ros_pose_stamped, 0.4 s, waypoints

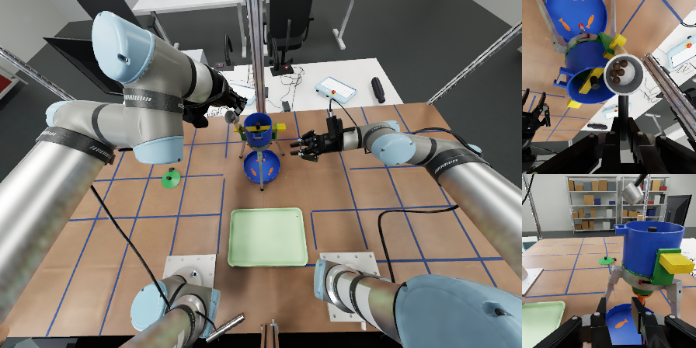R 512 -128 309, 7 94 -34, 100 -8 0, 32. L 589 51 481, 55 -38 -75, 77 58 27, 12. Camera 182 -19 813, 41 4 -91, -2 -100 -5
right_pose: {position: {x: 0.5121, y: -0.1279, z: 0.3087}, orientation: {x: -0.601, y: -0.557, z: -0.422, w: 0.389}}
right_gripper: {position: 0.0322}
left_pose: {position: {x: 0.5891, y: 0.0514, z: 0.4809}, orientation: {x: 0.458, y: 0.814, z: -0.032, w: 0.355}}
left_gripper: {position: 0.0119}

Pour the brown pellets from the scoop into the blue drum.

right_pose: {position: {x: 0.5119, y: -0.1278, z: 0.3085}, orientation: {x: -0.600, y: -0.557, z: -0.422, w: 0.389}}
right_gripper: {position: 0.0315}
left_pose: {position: {x: 0.6279, y: -0.0263, z: 0.4852}, orientation: {x: 0.269, y: 0.866, z: -0.125, w: 0.403}}
left_gripper: {position: 0.0000}
